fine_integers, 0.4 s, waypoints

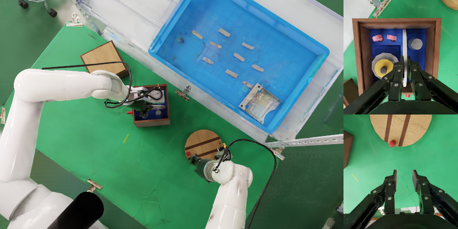R 394 -206 189, -6 20 -98, -33 -93 -17, 29. L 484 89 159, 19 -21 -96, -75 -66 0, 5. Camera 329 -141 1539, 13 10 -99, 60 -80 0
39367,-20645,18917,-29088,4821,1327,2856,48377,8876,15902,27358,-12316,3972,487

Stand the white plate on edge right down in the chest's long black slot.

39346,-20626,18913,-29095,4813,1324,2952,48287,8826,14880,27357,-12312,3979,0
